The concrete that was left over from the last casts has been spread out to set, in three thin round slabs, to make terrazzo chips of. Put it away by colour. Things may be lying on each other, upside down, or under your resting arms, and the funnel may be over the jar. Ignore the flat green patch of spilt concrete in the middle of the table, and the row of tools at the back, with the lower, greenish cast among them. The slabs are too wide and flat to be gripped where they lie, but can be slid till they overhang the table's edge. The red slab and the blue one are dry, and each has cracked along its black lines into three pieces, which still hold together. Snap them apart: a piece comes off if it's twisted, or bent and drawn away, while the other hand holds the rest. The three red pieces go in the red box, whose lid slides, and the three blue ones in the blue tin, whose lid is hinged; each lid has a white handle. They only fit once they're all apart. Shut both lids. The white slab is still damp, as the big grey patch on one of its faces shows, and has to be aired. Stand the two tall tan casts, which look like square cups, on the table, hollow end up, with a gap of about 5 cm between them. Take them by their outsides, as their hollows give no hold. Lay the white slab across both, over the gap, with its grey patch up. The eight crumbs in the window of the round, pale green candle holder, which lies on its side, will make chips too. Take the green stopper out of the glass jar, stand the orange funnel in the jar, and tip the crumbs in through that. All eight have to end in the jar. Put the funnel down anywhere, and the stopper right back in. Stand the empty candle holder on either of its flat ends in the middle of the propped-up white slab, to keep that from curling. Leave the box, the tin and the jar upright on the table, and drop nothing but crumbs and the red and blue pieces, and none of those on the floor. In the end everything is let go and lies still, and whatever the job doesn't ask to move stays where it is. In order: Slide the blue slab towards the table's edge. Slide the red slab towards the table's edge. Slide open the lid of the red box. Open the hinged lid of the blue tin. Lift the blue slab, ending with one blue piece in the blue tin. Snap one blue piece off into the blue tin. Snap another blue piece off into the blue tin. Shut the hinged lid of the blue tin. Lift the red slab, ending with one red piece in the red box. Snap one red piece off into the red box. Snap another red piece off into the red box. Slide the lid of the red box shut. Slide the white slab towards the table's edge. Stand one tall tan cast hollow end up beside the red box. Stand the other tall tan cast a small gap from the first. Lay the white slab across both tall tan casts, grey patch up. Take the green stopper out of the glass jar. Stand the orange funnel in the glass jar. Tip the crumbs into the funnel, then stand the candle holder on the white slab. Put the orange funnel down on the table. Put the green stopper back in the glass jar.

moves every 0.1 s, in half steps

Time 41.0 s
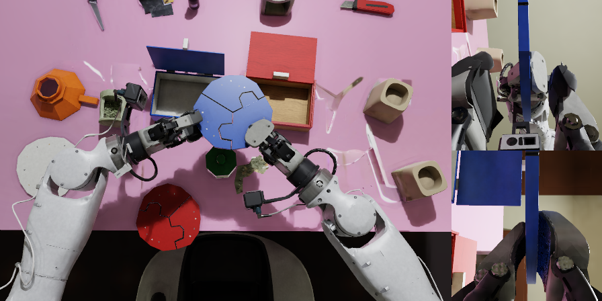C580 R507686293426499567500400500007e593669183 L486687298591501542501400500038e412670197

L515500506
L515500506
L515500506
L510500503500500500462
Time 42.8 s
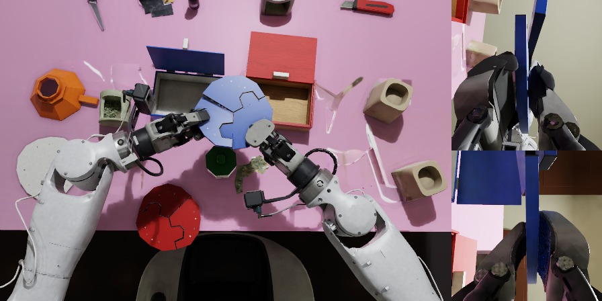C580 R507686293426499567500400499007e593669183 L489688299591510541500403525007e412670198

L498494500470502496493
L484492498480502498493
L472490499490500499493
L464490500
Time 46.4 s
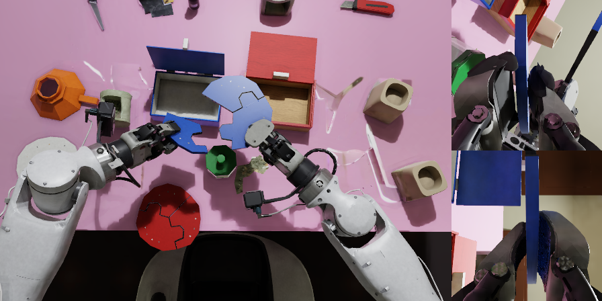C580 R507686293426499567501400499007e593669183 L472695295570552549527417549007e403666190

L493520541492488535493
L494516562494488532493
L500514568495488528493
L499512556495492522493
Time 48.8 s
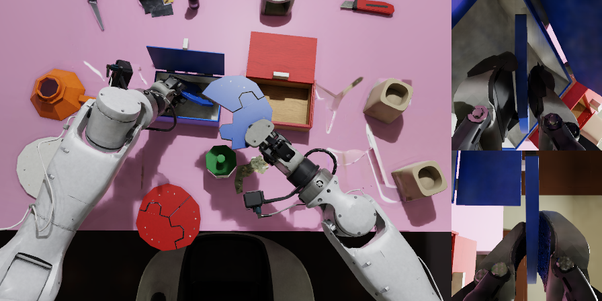C580 R507686293426499567501400499007e593669183 L472719325538577551547436561007e412664221

hold
hold
hold
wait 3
R502500504500484500493 L500500500500498502519
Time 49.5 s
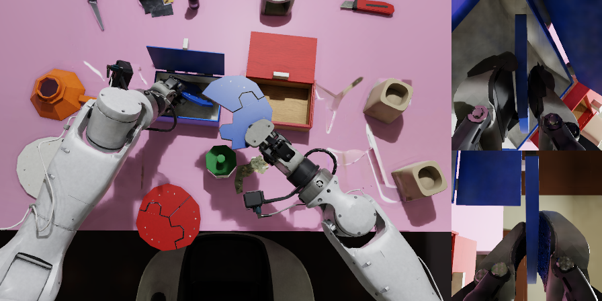C580 R507686293424499565501400500007e593668185 L472719325538577551547436561008e412664221

R503500508500468500493 L500500500500498502519
R510498517502464498493 L504498498500500500516
R510498519502466498493 L506498499
R510498519502466500493 L494474485
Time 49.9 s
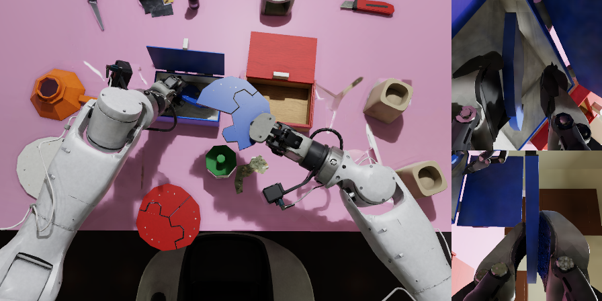C580 R508686294410499544501400500007e595667195 L472719324537578551547437561025e412664221

R508498519502466500493 L483450472
R504498515500480500493 L485458478
R504498515500480500493 L489458476503502494500
R503500508500470500493 L486448466505506493500e451488472
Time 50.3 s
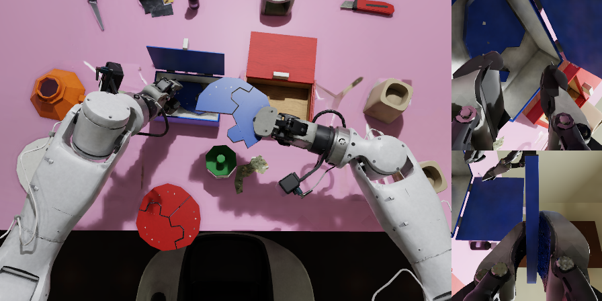C580 R509687296403499526501400500007e594666205 L469709320539576552546435560025e407664217

R504498515502480500493 L485462474505504495500e458486481
R501496510 L495470477510510487500
L508468471517516478500
L501470472519518474506
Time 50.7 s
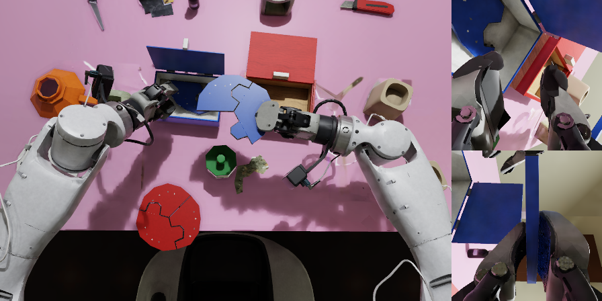C580 R510686298402499521501400500007e593665211 L469701315552565555543424549026e398661211

L505474472517520474506
L503478474519518474506
L505480476519518474500
L505486474517518474500
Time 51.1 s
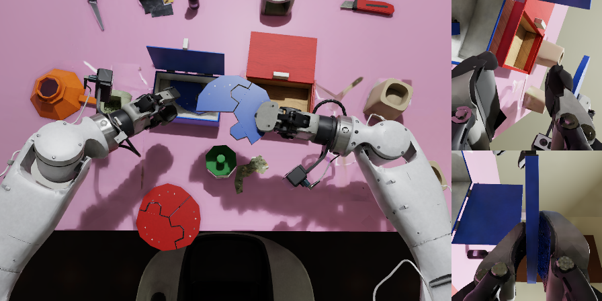C580 R510686298402499520501400500007e593665211 L472695310572544554532410530033e393660205

L503482478517518474500
L503482478517518474505
L505482478519518474505
L509482479519518474506
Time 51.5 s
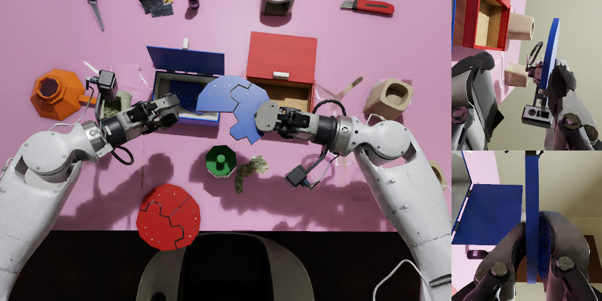C580 R510686297402499520501400500007e593665211 L473690306585521548517402513037e393660203

L511482479517518474500
L505488491510510485500
L510494501505504493500
L520492504505504493500
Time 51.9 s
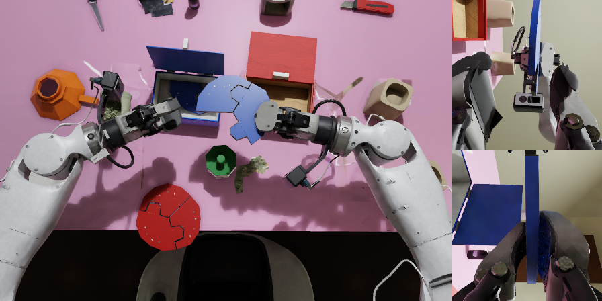C580 R510686297402499520501400500007e593665211 L475688304590509543508400504040e396661205

L522492503503504492500
L518494500503504492500
L518494500505504493500
L518496500503504494500
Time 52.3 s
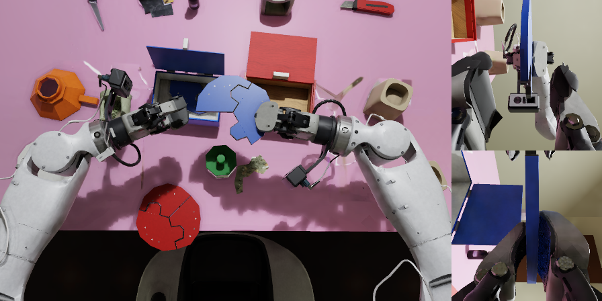C580 R510686297402499520501400500007e593665211 L478687304591504540504400501040e399663207

L518494500503504494500
L514494502503504494500
L508498501
hold
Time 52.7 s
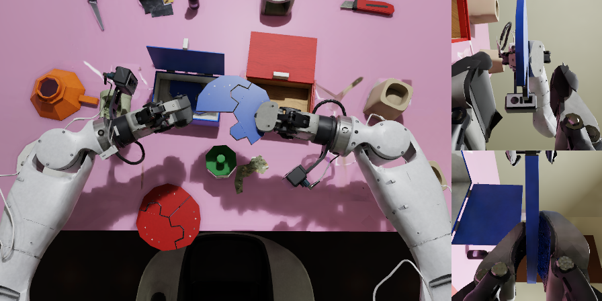C580 R510686297402499520501400500007e593665211 L480686305592501539501400500040e401663208

hold
L504498498
L504498498
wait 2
L519502506
L533504512
L537506513
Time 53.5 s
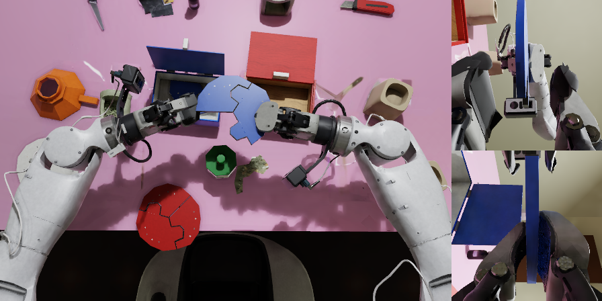C580 R510686297402499520501400500007e593665211 L484686306592500538501400500040e403664210

L523506511
L519504508500500502496
L517502508
L517502506
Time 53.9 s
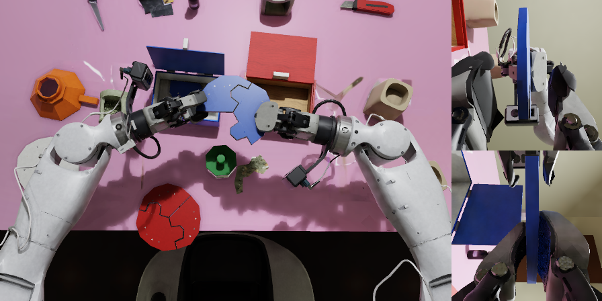C580 R510686297402499520501400500007e593665211 L488687307592501538501400500037e406665212

L513502506
L513502508
L513502508
L513502506
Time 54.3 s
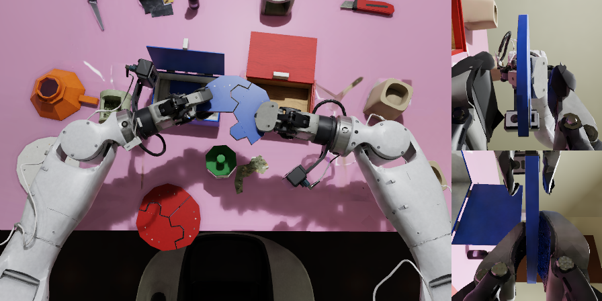C580 R510686297402499520501400500007e593665211 L491687309592501538501400500036e407665213

L508502503500500500463
L502502500500500500463
L500502500500500500476
L500502500500500500493
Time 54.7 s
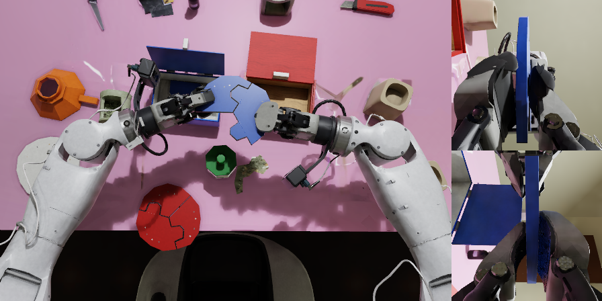C580 R510686297402499520501400500007e593665211 L491687309592501538501400500007e407665214

L500502500500500500493
L500502500500500500493
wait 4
L500502500489500511493
L500504500479500520493
L498502498477500523493
L498504498477500523493
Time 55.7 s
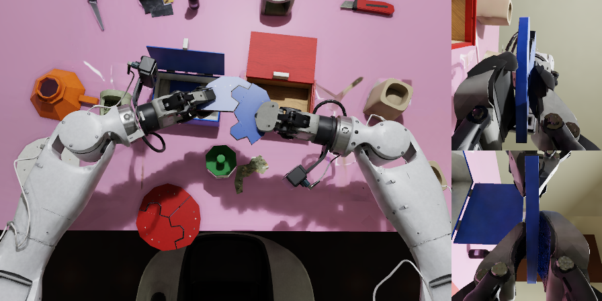C580 R510687298402499521501400500007e593665211 L492687309591517537512402514007e404664214

L496506498477500523493
R498496500 L496506498477500523493
L489498509486500516493
R502502502 L479492522495500507493
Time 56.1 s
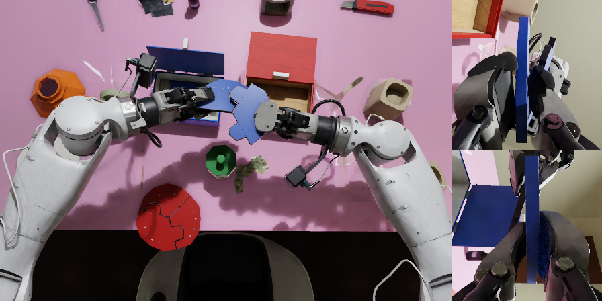C580 R509686297402498520502400499007e593665211 L490688310588533534525407527007e402661217

R502504502 L473498523
R502502502 L473500521
R502502502 L477498519
R502504502 L482496518
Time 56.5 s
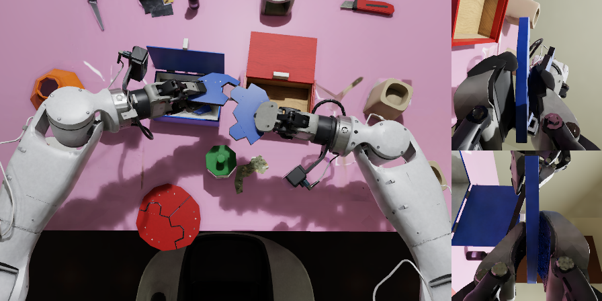C580 R509686297402498520501400499007e593665211 L487688313588535533526407528007e401660220

R502504502 L484496514
L484496514
L484498514
L484498514
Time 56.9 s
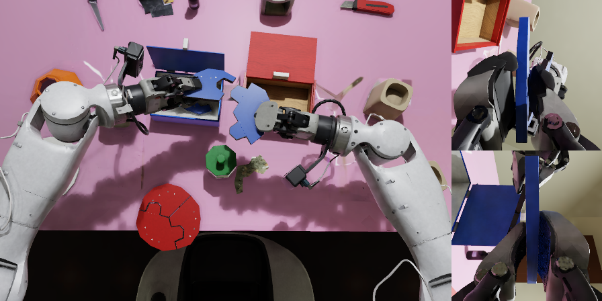C580 R509686298402499520501400500007e593665211 L484688315588535533526407528007e401659221

L487496510
L491496505
L496496503
L496498502
L496498502
L496498502
L496498502
L496498502
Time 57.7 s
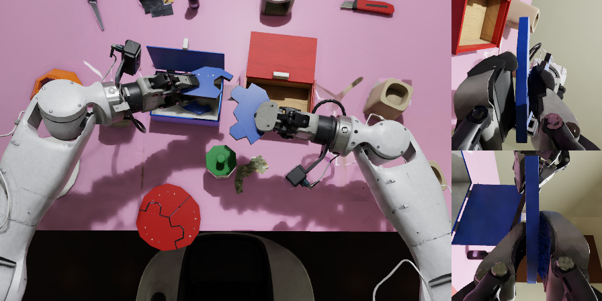C580 R510686298402499520501400500007e593665211 L483688316588535534526407528007e401658222

hold
hold
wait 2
L475518503502502516493
L451534506504504531493
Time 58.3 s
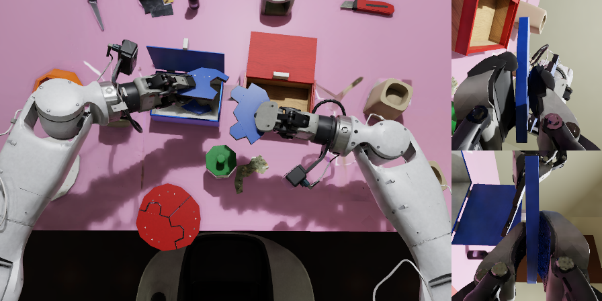C580 R510686298402499520501400500007e593665211 L480690317585540534532409527007e399657222

L461524507503504523493
L465528506504504521493
L457548507505504529493
L463540508503502525493
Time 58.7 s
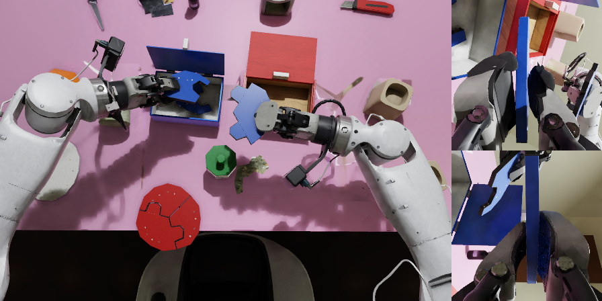C580 R510686298402499520501400500007e593665211 L471697318578553533548415523007e396654224

L489540509501502512493
L503548508501500508493
L507552505499500506493
L507540505500502504493
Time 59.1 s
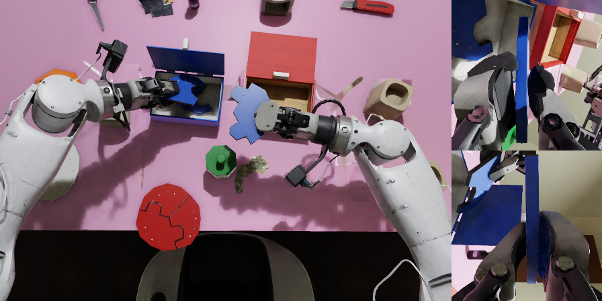C580 R510686298402499520501400500007e593665211 L471706319575557533553418522007e398654226

L507532507
L509524505
L512520501
L510518503
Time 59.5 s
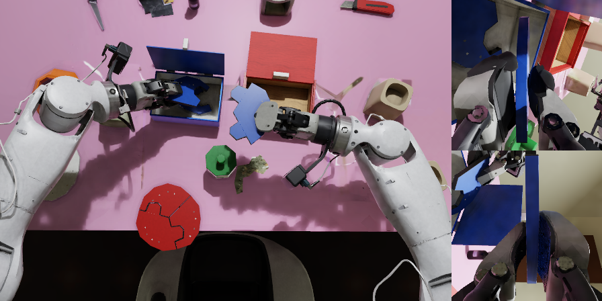C580 R510686298402499520501400500007e593665211 L472710320575558532553418522007e401655227

L508516503
L508516503
L508516503
L508512503
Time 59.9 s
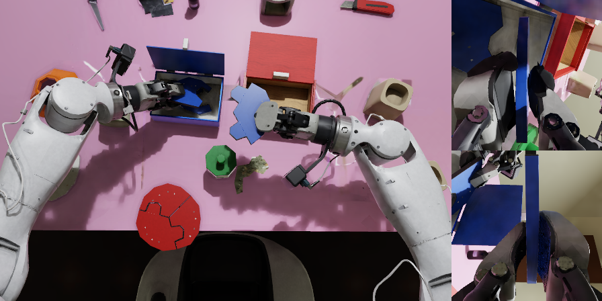C580 R510686298402499520501400500007e593665211 L473713320575558532553418522007e402656228

L506506503
L504502500
hold
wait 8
R487484506493514493493 L500500502500500500519
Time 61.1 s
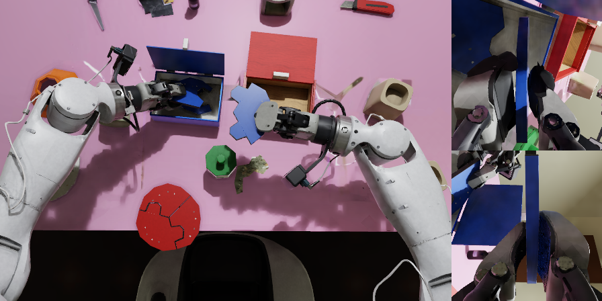C580 R509686298403500523500400501007e593665210 L474714321575558532554419522008e403656228

R474468513485526488493 L500500502500500500519
R465456506485528490493 L500500500500500500516
R465460506485530490493
R467464506485528488493 L479482491
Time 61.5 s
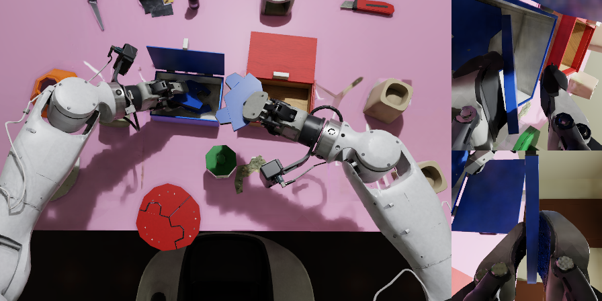C580 R504680302411513543493401514007e595665204 L474713320575558532554418522025e402656228

R467464506485526490493 L458462483
R477474503491516495493 L459468487
R473476503491516495493 L459470487
R474480513485526490493 L450464482
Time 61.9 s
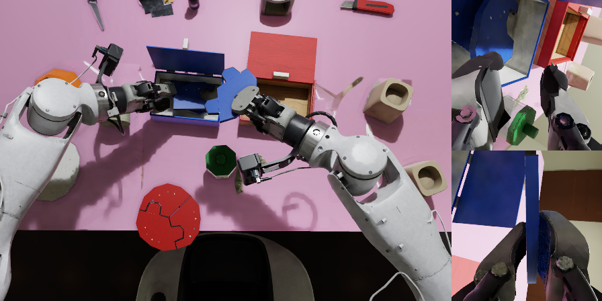C580 R499676305420524555488404525007e592667203 L466706317575558532554418522025e396653224

R473476503492516497493 L455474490
R478480501494512499493 L452488494
R481494506489518493493 L438494494
R473484505489518495493 L417494500
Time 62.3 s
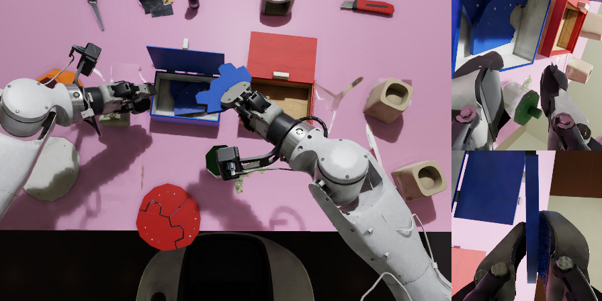C580 R496674306429532563487407533007e585671204 L456703316575558532554418521025e390650222

R480486502494510499493 L443498501
R481488504494512497493 L445500501
R481496508491516493493e464508516 L434500500
R471488505491518495493e455510521 L415502506
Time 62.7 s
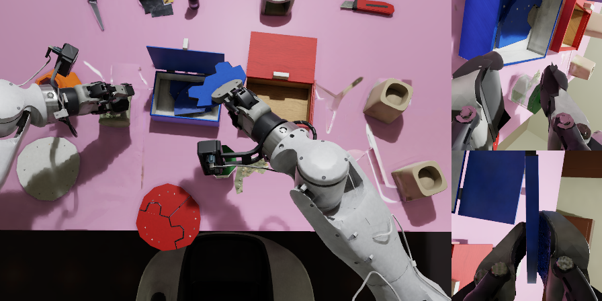C580 R493673308439539569488409541007e577674205 L444703316575558532554418521025e387648221

R479490504494510497493 L441500507
R478492501494510497493 L443498507
R483500508491516493493 L433496504
R473500507489518495493e443506519 L416498508
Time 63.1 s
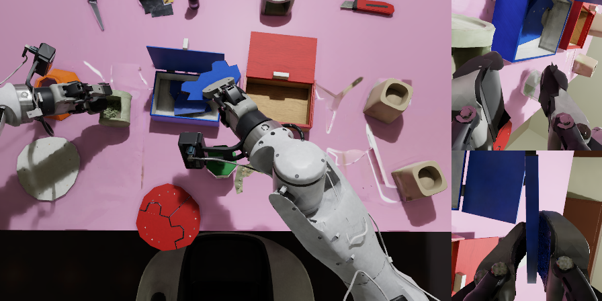C580 R489673309448546572489412547007e568675208 L432703316575558531554418521025e385646222

R481500504492512497493e473498521 L441498507
R479502504493510495493 L443496507
R481508508491516493493 L433496504
R471508507489518495493 L417496506
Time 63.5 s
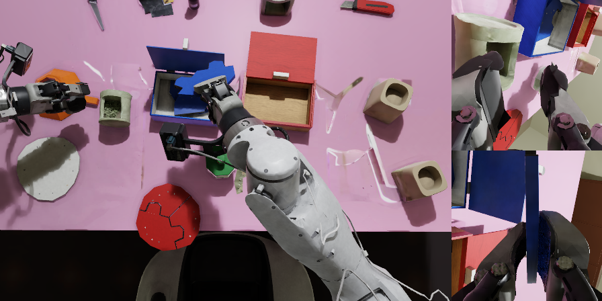C580 R486674311459552575490416553007e558675211 L420703317575558531554419521025e385643224

R481508504492512497493e475494521 L441496507
R475518505489516495493e469490526 L473496507
R476528513486526486493 L494498503
R458536511483528490493
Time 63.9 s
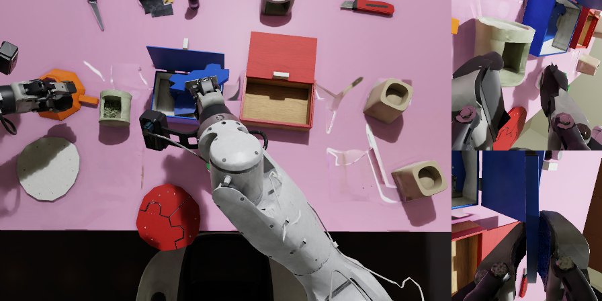C580 R482679313474561575495421562007e547673214 L415703318575558532554419522025e385642225

R458544511481530490493e422474527
R462556512481530490493e435468536
R462558514483528488493
R477540507489516491493
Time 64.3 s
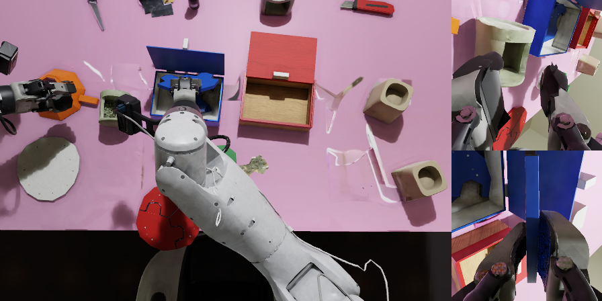C580 R476689315494571571503429571007e533667219 L415703317575558532554419522025e385642225

R481540508491514493493
R482556514489520493493e466466534 Le490490497
R478558511487518492493e467460538 Le490490497
R490550515493508493493 L494502497
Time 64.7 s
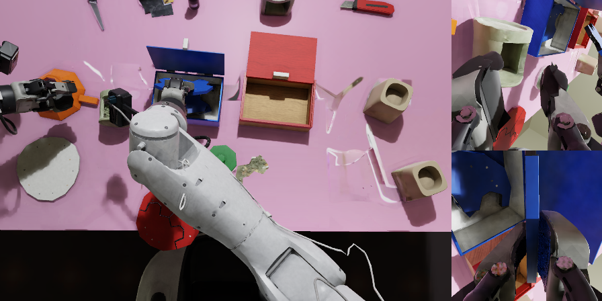C580 R472699318506575565509434575007e526662224 L415703318575558532553418522025e384641226

R496548516 L496500498
R501548512498502498493
R501536510
R497528508 L496502498
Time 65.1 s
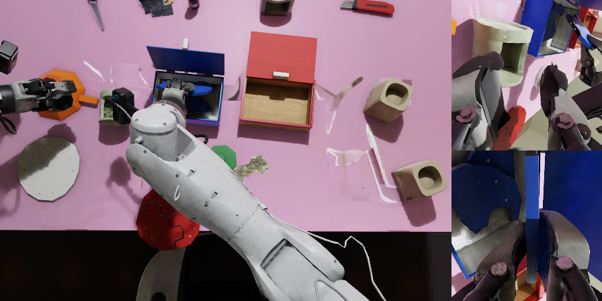C580 R472708320507576565509435575007e525659227 L415702318575558532554418522025e384641226

R499522508e508490519 L496502498
R499518506e510490519
R503514508
R502514504
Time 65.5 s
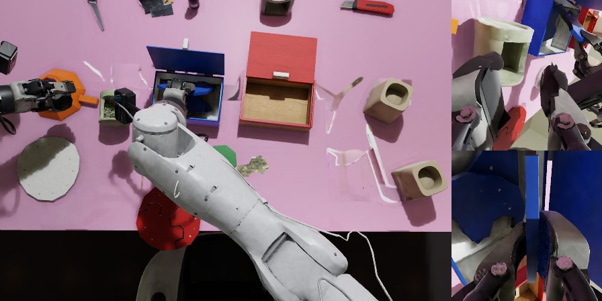C580 R472712321508576565509435575007e526658230 L415703318575558532554418522025e384641225

R500516502
R500514504
R500512504e504490515 Le492490499
R498504502e506492513 Le492490501
